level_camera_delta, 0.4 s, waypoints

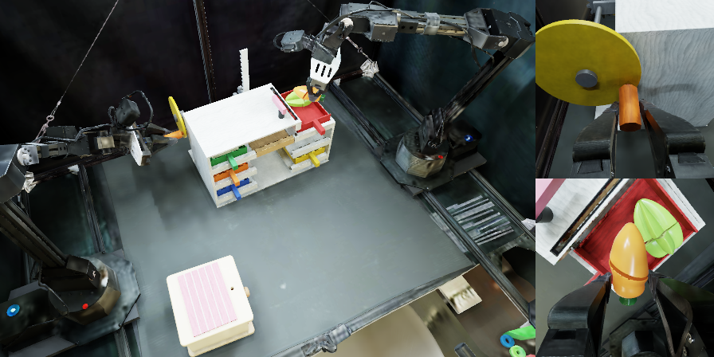R 117 644 749, -23 97 7, 31 0 95, 35. L -253 731 675, 82 35 45, 48 1 -88, 20. Camera 889, 0 80 59, 100 0 0

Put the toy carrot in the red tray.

R491528496500499498493 L500500500500500500493
